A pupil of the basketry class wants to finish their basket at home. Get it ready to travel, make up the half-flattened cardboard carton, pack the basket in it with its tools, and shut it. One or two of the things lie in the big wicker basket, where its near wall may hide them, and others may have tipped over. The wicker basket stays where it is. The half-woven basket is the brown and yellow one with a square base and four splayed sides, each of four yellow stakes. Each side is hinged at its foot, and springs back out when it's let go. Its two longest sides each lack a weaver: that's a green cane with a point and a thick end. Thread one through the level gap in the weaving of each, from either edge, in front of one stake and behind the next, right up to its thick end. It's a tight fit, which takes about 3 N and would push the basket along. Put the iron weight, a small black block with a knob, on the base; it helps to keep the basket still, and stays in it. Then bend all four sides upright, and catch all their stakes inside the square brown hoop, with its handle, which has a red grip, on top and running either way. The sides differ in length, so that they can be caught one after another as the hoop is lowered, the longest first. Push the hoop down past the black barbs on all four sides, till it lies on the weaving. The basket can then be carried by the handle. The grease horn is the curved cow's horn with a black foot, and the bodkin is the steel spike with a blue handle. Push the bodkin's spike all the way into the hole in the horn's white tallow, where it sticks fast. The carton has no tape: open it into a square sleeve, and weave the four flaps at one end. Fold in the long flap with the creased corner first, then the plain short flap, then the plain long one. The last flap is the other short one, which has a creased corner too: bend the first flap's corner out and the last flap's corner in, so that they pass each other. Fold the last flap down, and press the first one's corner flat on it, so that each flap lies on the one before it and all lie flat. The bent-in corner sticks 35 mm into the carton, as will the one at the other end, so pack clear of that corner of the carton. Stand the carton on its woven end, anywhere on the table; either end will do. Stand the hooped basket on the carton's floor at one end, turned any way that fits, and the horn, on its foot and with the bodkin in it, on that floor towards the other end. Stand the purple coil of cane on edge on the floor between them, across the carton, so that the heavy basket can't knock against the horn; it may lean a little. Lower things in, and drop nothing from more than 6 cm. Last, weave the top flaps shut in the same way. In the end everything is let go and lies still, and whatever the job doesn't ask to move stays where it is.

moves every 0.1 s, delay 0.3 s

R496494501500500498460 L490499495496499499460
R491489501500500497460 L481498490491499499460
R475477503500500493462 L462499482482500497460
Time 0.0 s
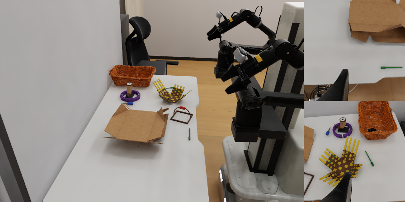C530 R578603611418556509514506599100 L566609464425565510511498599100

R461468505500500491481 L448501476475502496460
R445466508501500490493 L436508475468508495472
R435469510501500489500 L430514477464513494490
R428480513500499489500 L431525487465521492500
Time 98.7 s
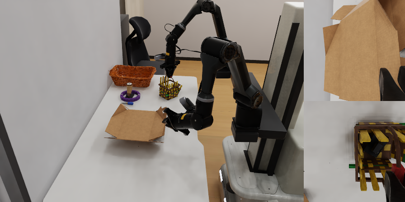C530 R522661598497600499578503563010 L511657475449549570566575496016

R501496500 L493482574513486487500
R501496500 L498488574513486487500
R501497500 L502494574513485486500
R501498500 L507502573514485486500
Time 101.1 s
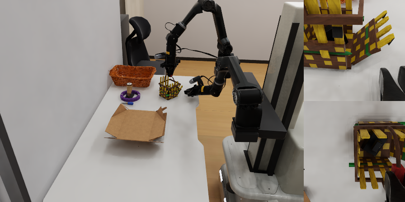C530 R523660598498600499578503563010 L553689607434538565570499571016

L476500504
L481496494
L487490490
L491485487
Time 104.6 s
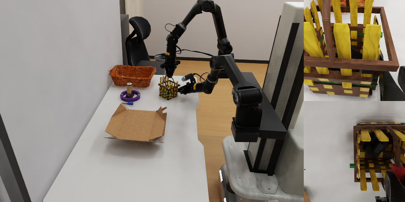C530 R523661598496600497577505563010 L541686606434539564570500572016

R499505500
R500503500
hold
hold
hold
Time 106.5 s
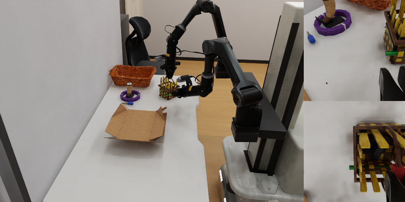C530 R523664599496600497578505563009 L527670565436542564575519563016

R498505499 L479466439485515512500
R498503499 L483471437484515512500
R499504499 L489480432484515511500
R498504499 L493487429483515511500
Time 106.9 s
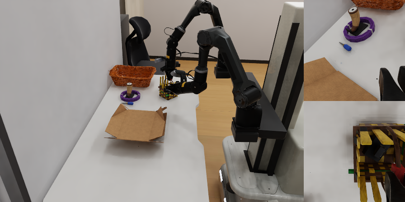C530 R523666599496600498578505563009 L515656545438542566578538549016

R498503499 L500496426484515510500
R498503499 L505503425484515510500
R498503499 L512511426485515509500
R498503499 L516515428486515509500
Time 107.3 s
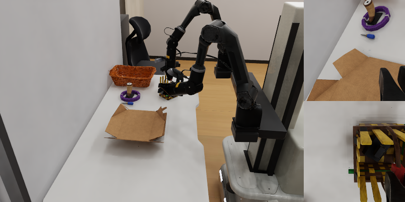C530 R523666599496600498578505563009 L507648519440544567577556531016

R498503499 L519518431487514509500
R498503499 L521521432488514508500
R498503499 L520522437490513507500
R498503499 L517520442491513507500
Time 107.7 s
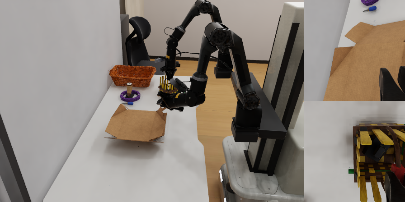C530 R523666599496600498578505563009 L507651491443548567572569511016

R498503499 L515515459494511505500
R498503499 L512511474496508503500
R498503499 L510506491499506501500
R498503499 L507504500501504500500
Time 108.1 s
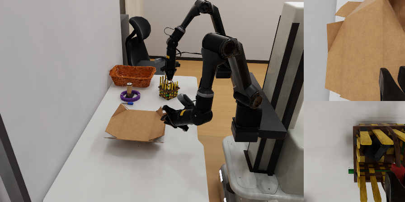C530 R523666599496600498578505563009 L511658468446551566565575495016

R498503499 L506502504502503499500
R498503499 L505502505
R499503499 L505502506
R498503499 L505502506
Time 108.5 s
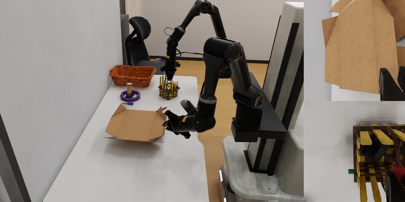C530 R523666599496600498578505563009 L512659465447552567564577491016

R498503499 L504501505
R498503499 L503501504
R498503499 L502501503
R498503499 L502501502
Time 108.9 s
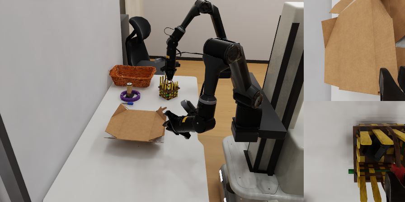C530 R523666599496600498578505563009 L512659465448551568564577491016

R498503499
R498503499
R499503499
R499503499
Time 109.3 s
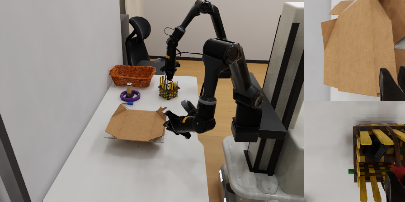C530 R523666599496600498578505563009 L512659465448551569564576491016

R498503499
R499497500
R499491500
R503485510500500500491
R506479520
R510481535
R513485546501500499491
R511487549
R509488548
R504494534500499503491
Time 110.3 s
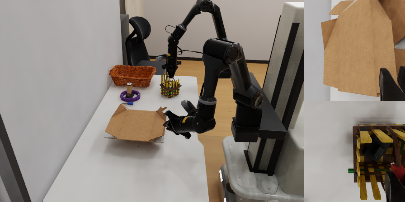C530 R527664608499600498578502562009 L512659465448551569564576491016

R500500521500499504491
R495504509499500504491
R492506505499500504491
R492503504500501504491
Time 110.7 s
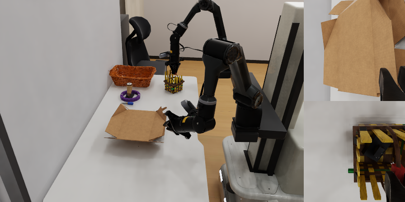C530 R532665620501600499577500563009 L512659465448551569564576491016

R493501504500501503491
R493501504500501503491
R493501504500501503491
R493501504501501503491
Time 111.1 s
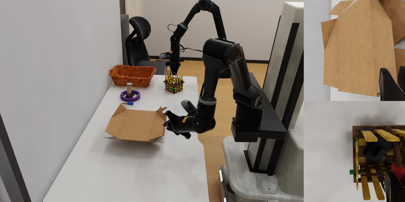C530 R532666620500600498577502564009 L512659465448551569564576491016

R493501504501501503491
R493501504500501503491
R493501504500501503491
R493501504500501503491
R493501504501501503491
R493501504501501503491
R493501504500501503491
R493501504500501503491
R493501504500501503491
R493501504501501503491
R497500502500500501522
R500499501500500499522
R500499500500500500515
R498496501
R498488501
R498481501
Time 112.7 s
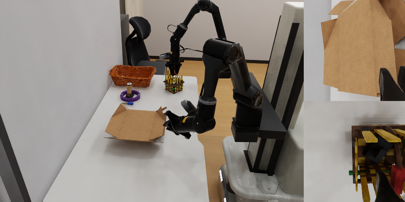C530 R532667620500600497577501564030 L512659465448551569564576491016

R495463501501496501500
R493449501502493501500
R484455500504481501500
R478468500506470502500
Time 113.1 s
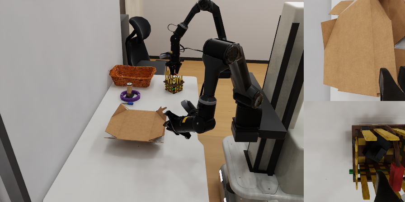C530 R532664620500600498577501564030 L512659465448551569564576491016

R474483498507462502500
R472492498508459502500
R472498496509458500500
R471501495509458500500
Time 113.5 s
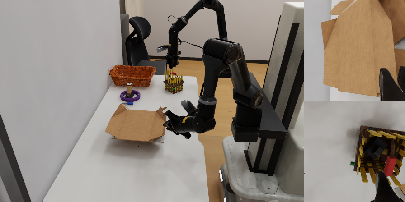C530 R526654620498600502558499582030 L512659465448551569564576491016

R469501493509459500500
R468501493509459500500
R468501491509459500500
R467500489509459501500
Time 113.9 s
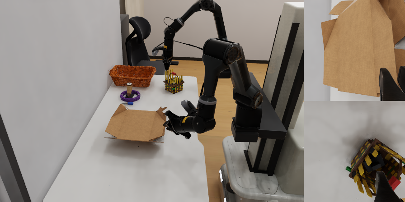C530 R519656618497599510515490598030 L512659465448551569564576491016

R466500487509459501500
R465500486509458501500
R466500484510458500500
R466500482510459500500
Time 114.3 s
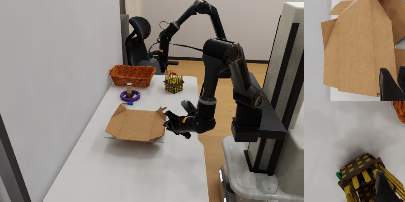C530 R511660615493598517469482594030 L512659465448551569564576491016

R466500480511459501500
R466500479511459501500
R467500477511460500500
R467500476511460500500
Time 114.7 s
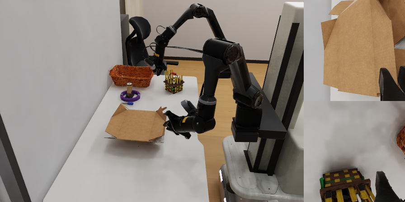C530 R503663610487597522431475568030 L512659465448551569564576491016

R468499474512460500500
R469499473512460500500
R470499471513460500500
R471499469513460500500
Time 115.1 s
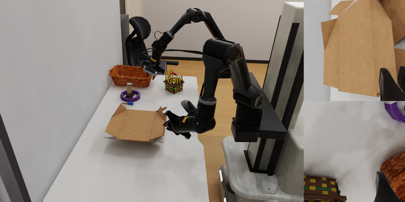C530 R495667603479594526408472527030 L512659465448551569564576491016

R472499467514460500500
R473499466514461501500
R474499465515461501500
R475498464515461501500
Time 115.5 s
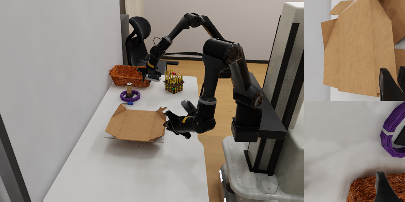C530 R488670595471592527405475480030 L512659465448551569564576491016

R476498462516461501500
R478498461516461501500
R480497462515464502500
R482497464515467502500
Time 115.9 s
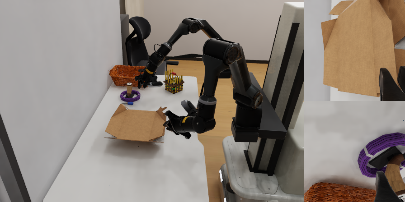C530 R481674585461588527423485438030 L512659465448551569564576491016

R485495471512474502500
R487493476510479502500
R490490486505488503500
R491488492502494503500
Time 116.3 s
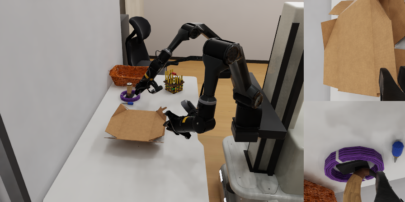C530 R477677574453585524452498412030 L512659465448551569564576491016

R492488496500498503500
R493488497
R493488497
R493488497
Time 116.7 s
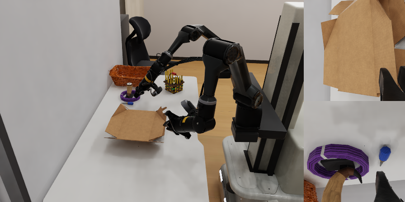C530 R476678571450584523461502408030 L512659465448551569564576491016

R494489497
R495491498
R497492498
R498494499
R499497499
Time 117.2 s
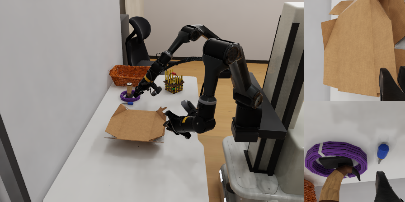C530 R474676571449583522461501408030 L512659465448551569564576491016

hold
hold
hold
R498506501501498500500
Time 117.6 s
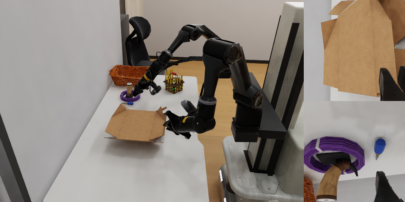C530 R474675570448583522462500408030 L512659465448551569564576491016

R496511502501497500500
R491523504501495500500
R488535507500493499500
R487537509500494499500
R487534512501496499500
R488527511
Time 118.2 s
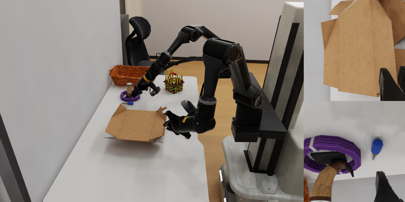C530 R471679569446582519467500406030 L512659465448551569564576491016

R489522509
R491519508
R493518508
R497515507
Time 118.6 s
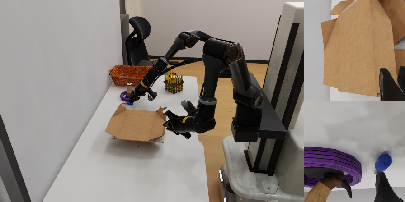C530 R467687571445582517471501404030 L512659465448551569564576491016

R500511507
R502509506
R502508506
R502507506
